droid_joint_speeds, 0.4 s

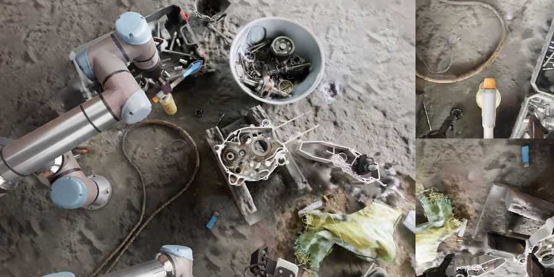R joints 45 -127 110 -93 -70 -40, 372 -336 417, 48 1 -88, 1 100 1, 87. L joints 80 -89 94 -94 -90 -7, 510 325 293, 0 0 -100, 4 100 0, 87. Camera 374 -68 1097, 14 15 -98, 71 -71 0

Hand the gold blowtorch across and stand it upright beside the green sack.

[0.00, 0.00, 0.00, 0.00, 0.00, 0.00, 0.00, 0.00, 0.00, 0.00, 0.00, 0.00, 0.00, 0.04]
